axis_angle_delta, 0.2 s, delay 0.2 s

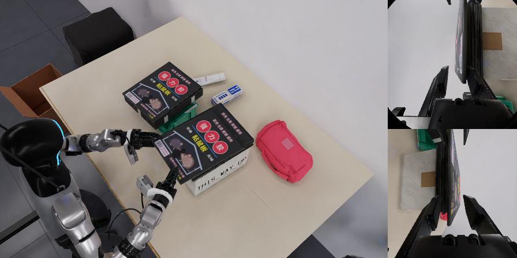R 313 -168 190, 81 55 -20, 24 -1 97, 39. L 337 -38 192, 79 -61 0, -1 0 -100, 33. Camera 90 -581 1151, 32 45 -84, 82 -58 0

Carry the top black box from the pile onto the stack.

right position: 0.4 -1.7 -0.2; rotation: -0.01 -1.00 0.09 9.0; gripper: 3.3
left position: -0.8 0.2 -0.4; rotation: 0.79 -0.36 -0.49 0.7; gripper: 3.3
